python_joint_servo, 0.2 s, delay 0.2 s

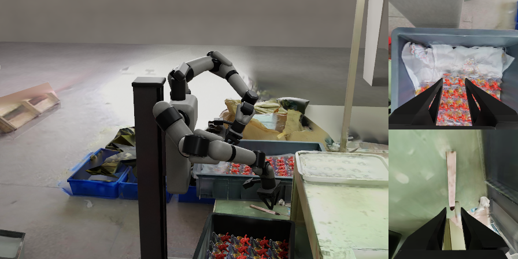R joints 46 123 59 -136 -5 -14 -54, 433 -192 38, 21 6 -98, 43 89 15, 30. L joints -97 54 -97 -118 10 -40 -76, 237 71 177, -44 -2 -90, -4 100 0, 46. Torso joints 520. Base. Camera 287 -1860 963, -10 93 -34, 99 10 0
right.servo_j([0.800, 2.149, 1.022, -2.365, -0.089, -0.238, -0.938])
right.gripper.move(0.030)
left.servo_j([-1.692, 0.936, -1.702, -2.065, 0.178, -0.692, -1.319])
left.gripper.move(0.046)
torso.move(0.520)
base.move(0.000, 0.000, 0.000)

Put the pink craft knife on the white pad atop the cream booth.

right.servo_j([0.790, 2.196, 0.982, -2.363, -0.098, -0.211, -0.896])
right.gripper.move(0.031)
